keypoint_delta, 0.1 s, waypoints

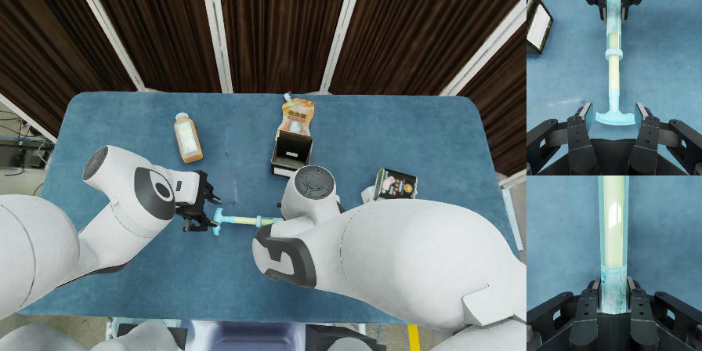R 72 820 184, -4 100 0, -7 0 -100, 26. L -132 756 199, 49 87 -4, -8 0 -100, 48. Camera 871, -1 93 37, 100 1 0

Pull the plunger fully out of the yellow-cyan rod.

R500496499500500475503500526 L500500500501499494503499503
